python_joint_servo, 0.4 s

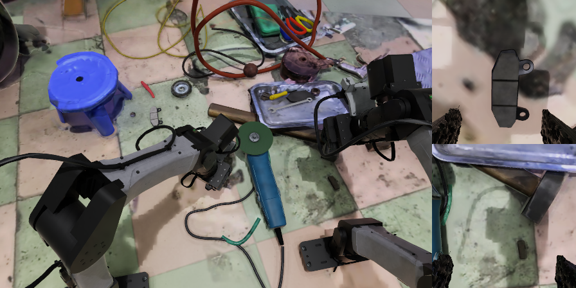R joints -6 62 65 -71 -2 -6, 228 -304 208, 36 1 -93, 0 -100 -1, 79. L joints -51 108 72 -43 -1 -9, 246 0 45, 13 -13 -98, -67 -75 1, 64. Camera -39 31 772, 46 -8 -88, -17 -98 -1
right.servo_j([-0.102, 1.090, 1.128, -1.238, -0.041, -0.100])
right.gripper.move(0.079)
left.servo_j([-0.882, 1.892, 1.254, -0.744, -0.025, -0.155])
left.gripper.move(0.064)

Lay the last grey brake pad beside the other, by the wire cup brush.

right.gripper.move(0.080)
left.servo_j([-0.905, 1.979, 1.301, -0.766, -0.024, -0.166])
